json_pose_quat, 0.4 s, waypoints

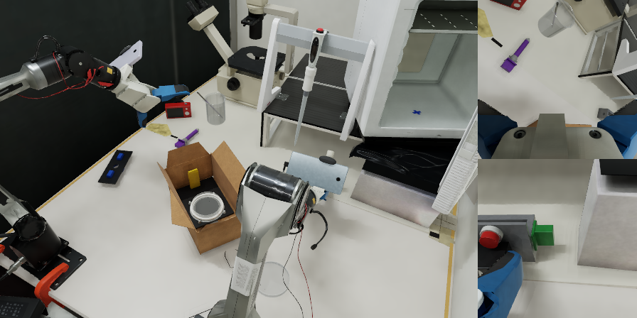R 528 -270 36, 88 4 -47, 5 -100 1, 33. L 425 163 220, 66 -24 -71, 41 -68 61, 45. Camera -208 -416 820, 63 35 -69, 48 -88 -1
{"right": {"position": [0.528, -0.270, 0.036], "rotation": [0.009, -0.856, -0.023, -0.516], "gripper": 0.033}, "left": {"position": [0.425, 0.163, 0.220], "rotation": [0.246, 0.868, 0.318, 0.292], "gripper": 0.045}}

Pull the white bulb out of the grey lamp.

{"right": {"position": [0.481, -0.256, 0.085], "rotation": [-0.057, -0.846, -0.136, -0.512], "gripper": 0.021}, "left": {"rotation": [0.246, 0.867, 0.318, 0.293], "gripper": 0.046}}
